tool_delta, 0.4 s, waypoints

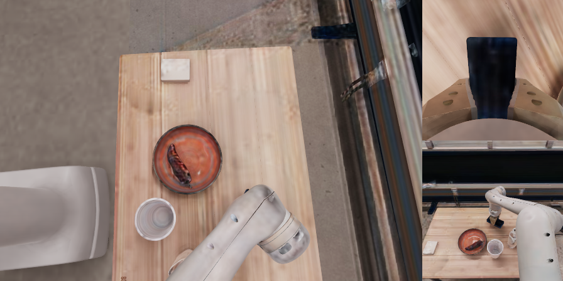R 97 733 -36, -1 100 0, -87 -1 49, 58. Camera 810, 0 97 23, 100 0 0

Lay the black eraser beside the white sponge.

R499497450501499500475
